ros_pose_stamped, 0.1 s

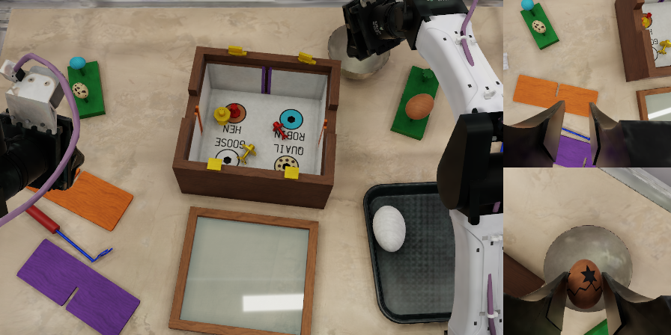R 590 -209 80, 55 33 -77, 50 -86 -1, 42. L 309 270 202, 74 -20 -64, -27 -96 -1, 30. Camera 0 2 855, 40 0 -92, -1 -100 0
right_pose: {position: {x: 0.5898, y: -0.2087, z: 0.0801}, orientation: {x: -0.908, y: -0.244, z: -0.329, w: 0.092}}
right_gripper: {position: 0.0421}
left_pose: {position: {x: 0.3095, y: 0.2705, z: 0.2017}, orientation: {x: 0.897, y: -0.124, z: 0.420, w: 0.054}}
left_gripper: {position: 0.0299}

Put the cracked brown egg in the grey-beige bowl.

right_pose: {position: {x: 0.5963, y: -0.2095, z: 0.0717}, orientation: {x: -0.904, y: -0.232, z: -0.347, w: 0.088}}
right_gripper: {position: 0.0318}
left_pose: {position: {x: 0.3093, y: 0.2703, z: 0.2015}, orientation: {x: 0.898, y: -0.124, z: 0.419, w: 0.054}}
left_gripper: {position: 0.0298}
